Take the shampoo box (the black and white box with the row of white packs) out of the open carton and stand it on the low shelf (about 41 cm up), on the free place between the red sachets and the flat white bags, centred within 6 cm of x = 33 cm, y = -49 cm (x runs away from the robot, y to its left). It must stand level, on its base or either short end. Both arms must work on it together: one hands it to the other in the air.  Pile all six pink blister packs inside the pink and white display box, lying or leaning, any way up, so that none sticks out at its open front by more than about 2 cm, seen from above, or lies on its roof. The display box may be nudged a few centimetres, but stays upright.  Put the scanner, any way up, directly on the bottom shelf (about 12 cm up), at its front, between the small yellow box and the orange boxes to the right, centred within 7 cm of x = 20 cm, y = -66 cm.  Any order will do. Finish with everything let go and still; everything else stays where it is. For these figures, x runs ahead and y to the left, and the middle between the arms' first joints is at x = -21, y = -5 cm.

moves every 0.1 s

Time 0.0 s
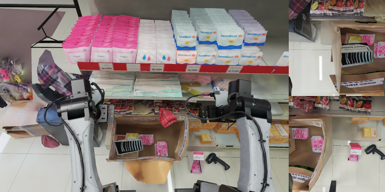C550 R579640339497589546600501505099 L457638337500588548600499503098

L504508499499506502500
L507517499498511503500
L512527498497518505500
L515528498498523507500
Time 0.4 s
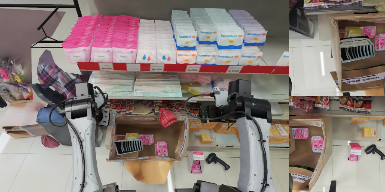C550 R579640339497589546600501505099 L459647336502591542600500493098

L517527499500526508500
L517526500501528508500
L517527500501528508500
L517527500501529508500
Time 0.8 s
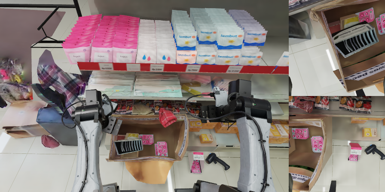C550 R579640339497589546600501505099 L464658335506593535595506468098

L517528500501529508500
L516528500501529507500
L516529500501528507500
L515529499501528507500
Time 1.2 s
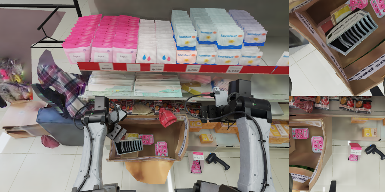C550 R579640339497589546600501505099 L469670333509595529582509444098

L516530499500528507500
L515530499500528508500
L514531499500528508500
L513534499499528508500
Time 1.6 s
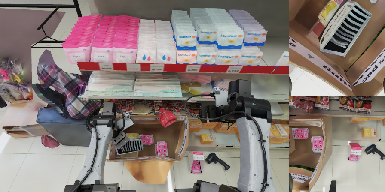C550 R579640339497589546600501505099 L474680332510596524563513423098

L512537499498528508500
L513538499498528508500
L513539499499528507500
L513539499499528507500
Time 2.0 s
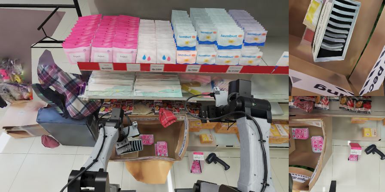C550 R579640339497589546600501505099 L478693330509598517539512409098

L511541500499526507500
L510541502499524506500
L508537503500520505500
L505532506501514503500
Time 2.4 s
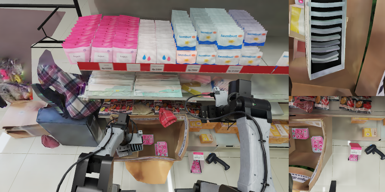C550 R579640339497589546600501505099 L481707330507599512518511402098

L503526508502509502500
L502522508501505501500
L502519506501504501500
L502516504
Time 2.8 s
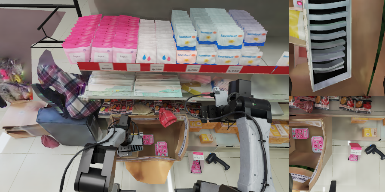C550 R579640339497589546600501505099 L481714332507599514513513402098

L502513501
L501511500
L501511499
L501512498
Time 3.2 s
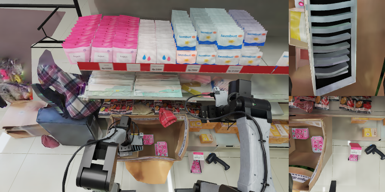C550 R579640339497589546600501505099 L481717334507599515512514402098

L501512497
L501510497
L501507496
L500505495
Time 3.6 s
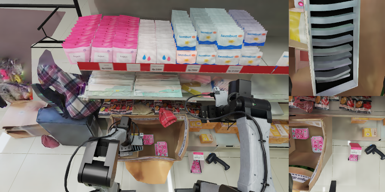C550 R579640339497589546600501505099 L481719335507599516512515402098

L500504494497501500500
L500504494497501500500
L500504493497501500500
L500504493497501500500
L500504493497501500500
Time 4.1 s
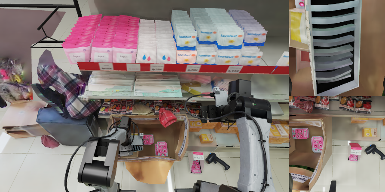C550 R579640339497589546600501505099 L481719335507598516512515402098

L500504493497501500500
L500504493496501500500
L500503493496501500500
L500503492496501500500
L500503493497501500500
L500503493497501500500
L500503493497501500500
L500503493497501500500
L500503493497501500500
L500503493497501500500
L500502494497501500500
L501501496
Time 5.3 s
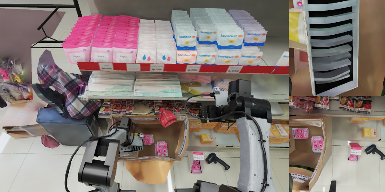C550 R579640339497589546600501505099 L481719334507599515512514402098

L501501497
L501501497
L501500498
L501500498
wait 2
L501510501499500498500
L502520503499500496500
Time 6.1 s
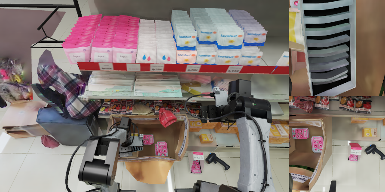C550 R579640339497589546600501505099 L481721333507599513511512401098

L503525505500500495500
L504522508502500494500
L503517512504500494500
L503514515505500494500
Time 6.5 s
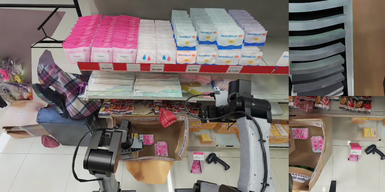C550 R579640339497589546600501505099 L482729333510599510511509401098

L502514515504499496500
L501514516504499497500
L500513515504500497500
L500510516504500498500
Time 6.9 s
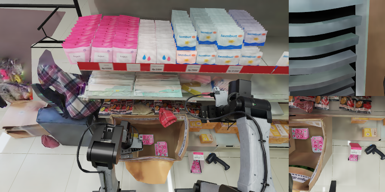C550 R579640339497589546600501505099 L482734335512599511511510401098

L500507514503500498500
L501504512503499498500
L500503511503499498500
L500504511503499498500
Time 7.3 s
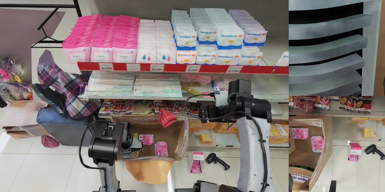C550 R579640339497589546600501505099 L482737337512599512511510401098

L500506511502499498500
L500507511
L500504510
L500501508
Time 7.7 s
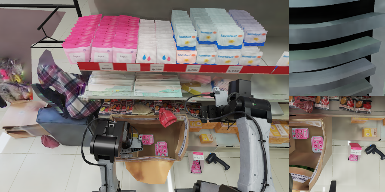C550 R579640339497589546600501504099 L481739338512599512511511401098

L500499507
L500498507
L500498507
L501498507
L501498507
L501498507
L501498507
L501498507
L500498507
L500499505
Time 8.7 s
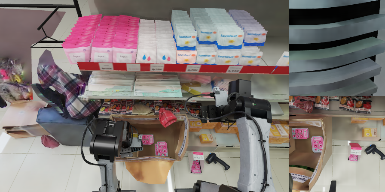C550 R579640339497589546600501504099 L482739339513598513512511401098

L500500503
hold
hold
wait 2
L500500501501500500460
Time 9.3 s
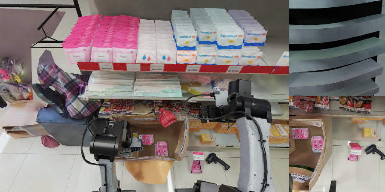C550 R579640339497589546600501504099 L482739339514598513512512401089

L500500500501500500460
L500500499500500500460
L499501496499500500460
L499501496499500500460
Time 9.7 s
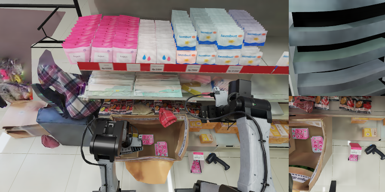C550 R579640339497589546600501504099 L482739340514598515511513402072

L500501497499500500460
L500501496
L500501496
R495501499505496501500 L501495497
R490501499509492502500 L503489498
R483501497515487503500 L506479500
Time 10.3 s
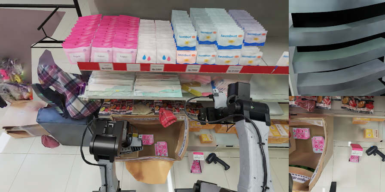C550 R577642338494588548600502508099 L482738341514598515511513402069

R479497499520484503500 L509471500
R479496501522483503500 L511462498499500501460
R480494505522483503500 L514455495499502501460
R483493507519485503500 L514452499502502501460
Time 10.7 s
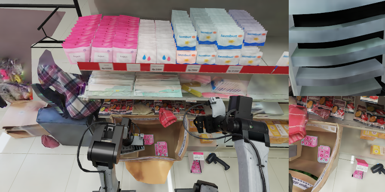C550 R572643335484578561598503521099 L485730338514599510509509401064

R483494507518485502500 L511447504505502501460
R483494506518486502500 L509444505506503502490
R482495504518486502500 L509442503506505502490
R482493503518486502500 L508441500506506502490
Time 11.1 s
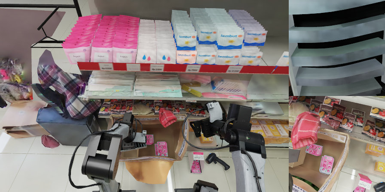C550 R568645335475568569594501533099 L488716339514598512505512401064

R483493503519485502500 L507442497506507502490
R483493503518485503500 L506442496507507502490
R482494502518485503500 L506442495507508503490
R481492501519485502500 L506441496508509503490
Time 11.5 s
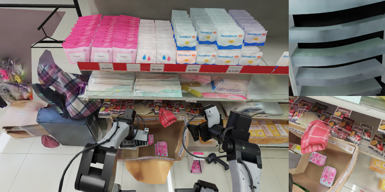C550 R564646335465557574590499543099 L490702337513598514499514401064

R481493500519485502500 L506440496508509502490
R482492500519485502500 L505439496508509502490
R482491500519485502500 L505439495509509502490
R482492499519485502500 L505439494509510502490
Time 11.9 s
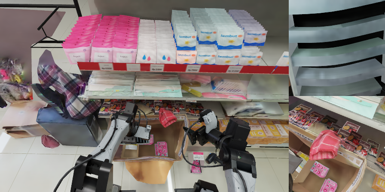C550 R559646333455544578584493553099 L491687336513598516491518402064

R482493498519485501500 L505439494510510502490
R483492496519485501500 L505439495510511502490
R483491496519485501500 L505439496510511502490
R483491495519484501500 L506440503511512501490
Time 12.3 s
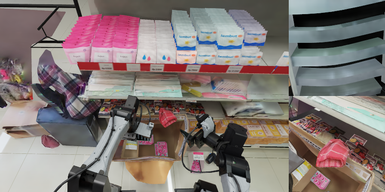C550 R555647332444531577578487561099 L493673335514597519481522404064

R483491494519484501500 L507441509512514500490
R484491493519485501500 L508444513512515500490
R482492490521483500500 L511453521511516500490
R481492488522482500500 L513460527510517499490
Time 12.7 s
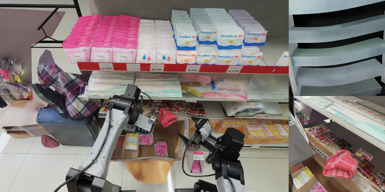C550 R550648331434519573569478569099 L495658340516596525468529410064

R485492490518485500500 L511470522509514498490
R484491488519484499500 L511474518509512497490
R482490486521483499500 L508475515509510497490
R477494484522480499500 L506477512508507497490
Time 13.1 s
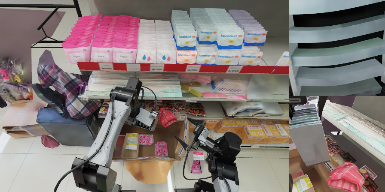C550 R546649328424507565559466573099 L498655345519595524458530414064

R473494483522479499500 L505479510508505497490
R470490490518482498500 L504482506507503497490
R471489497514487499500 L504483504507502497490
R476490502510493499500 L504483505508501497490
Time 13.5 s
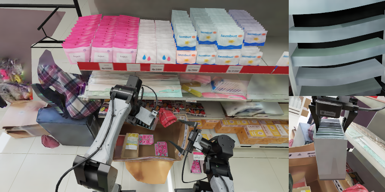C550 R537648325413499549544453577099 L498654346519595524456530415064

R483494506506498500500 L504483506508501496490
R488497508504501501500 L504482506508501496490
R493499508 L504483506508501497490
R495500508 L504483506508501497490
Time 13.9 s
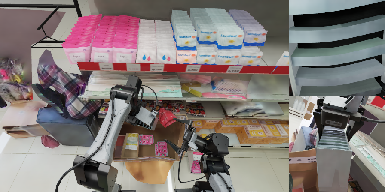C550 R532647326411496546542450576099 L498654346519595524456530415064

R495500508 L504483506508501497490
R494500508 L504483506508501497490
R493501508 L504483506508501497490
R494499508 L504483506508501497490
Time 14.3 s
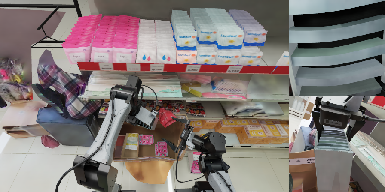C550 R530647327411497546542451576099 L498654346520595524456530416064

R497498506 L504483505508501497490
R499497505 L503485505507501497490
R500496504 L503488503506500497490
R500496503 L502489501505500498490
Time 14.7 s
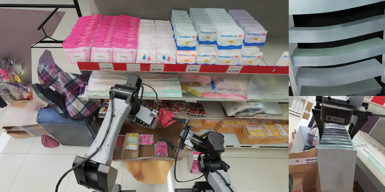C550 R529648328412497547543451576099 L498653347521594526456533417064

R500496502 L502490501505500498490
R500496502 L501490501504500498490
R500496502 L501490501504500498490
R500496502 L501490501504500498490
R500496502 L501490501504500498490
R500496502 L501490501504500498490
R500496502 L501491500504500499490
R499496501 L500492500504500499490
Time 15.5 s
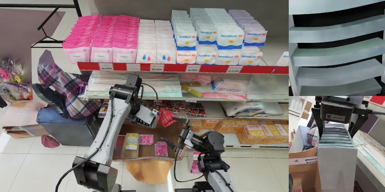C550 R530648328412496548544451575099 L499652347521594527456534417064

R499496501 L500492500504500499490
R500497501 L500492500504500499490
R500497501 L500493500504500499490
R500497500 L500493501503500499490
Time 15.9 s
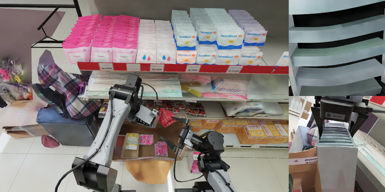C550 R529648328412496548544451575099 L499651347522594528456535417064

R500497500 L500494501
R500497500 L500496501
R500497500 L500497501
R500497500 L500497501
R500497500 L500497501
R500497500 L500497501
R500497500 L501497501
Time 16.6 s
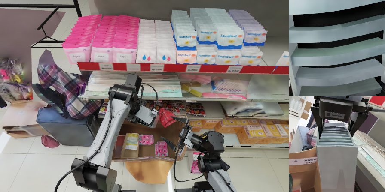C550 R529647328413496548544451575099 L499651347522593528456535418064

L500497501
L500497501
L500497501
L500497501
R492505507500498499500 L500497501
R484509514501497499500 L500497501
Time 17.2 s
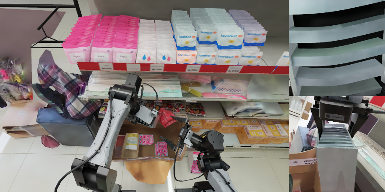C550 R528647329412496547542451576099 L499651347522593528456535418064

R476513520501497499500 L500497501
R476512522503498499500 L500497501
R481504518506500500500 L500498501
R485496515507502500500 L500498500
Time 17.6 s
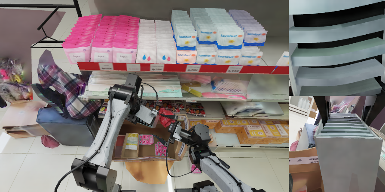C550 R520655335410500543538454580099 L499651347522593529456536418064

R486489511507502501500 L500498500
R490490508506502501500
R492495508503502500500 L500498500
R493499507 L500498500
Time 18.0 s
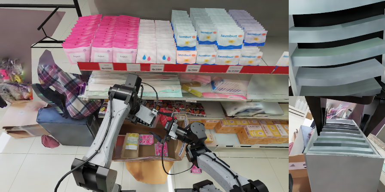C550 R516652338410498544539450577099 L499651347522593529456536418064

R492499506
R493500506
R493500505
R493500505
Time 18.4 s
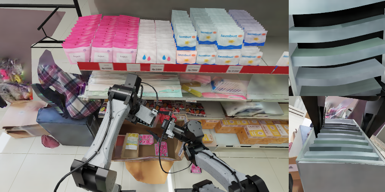C550 R513652339410498544539450577099 L499650347522593530456537418064

R494500504
R497500503
R498500502
hold
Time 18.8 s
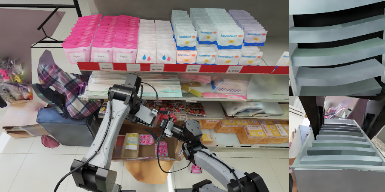C550 R512652340410498544539450577099 L499650347522593530456537418064

hold
hold
hold
R500500500501500500460
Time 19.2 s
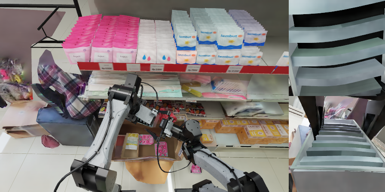C550 R512652340410498545539449577089 L499650347522593530456537418064

R500500500501500500460
R500500500500500500460
R499502498499499500460
R499502498499498500460
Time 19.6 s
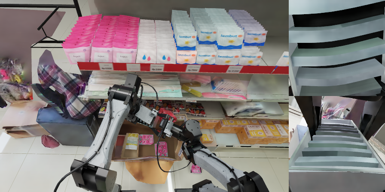C550 R512652341411497546540449576062 L499650347522593530456537418064

R499502498499498500460
R499502498
R499502498
R500502498
R500502498
R500502498
R500502498
R500502498
R500502498
R500502498
R500502498
R499502498
R499502497
R499502497
R500502498
R500502498
R499502498
R499502497
R499502497
R499502498
R499502498
R500502498
R500501498
R500501498
R499501498
R499501498
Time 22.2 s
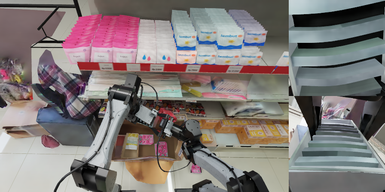C550 R512652341411497545540449576062 L498650347522593530456537418064

R499501498 L501500501500500500535
R500501498 L501500501500500500535
L500500500500500500529
R501489499506501502490 L497503494497500502500
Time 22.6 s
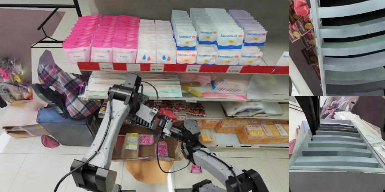C550 R512656341410503544538454580062 L499649349524592532457540419098

R501483498509500503490 L497503494498501502500
R501483498509500503490 L497503494498501502500
R501483498509500503490 L497504494498501502500
R501483498509500503490 L495495491497501502500
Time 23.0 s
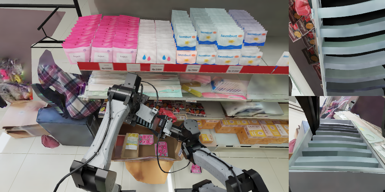C550 R512657341411504545538455581062 L499649349524591533458540419098

R501483498510500503490 L492486488497501503500
R501482498510500503490 L489473484497501503500
R501482497510500503490 L486466481496501503500
R501479498511501503490 L485484478492501504500
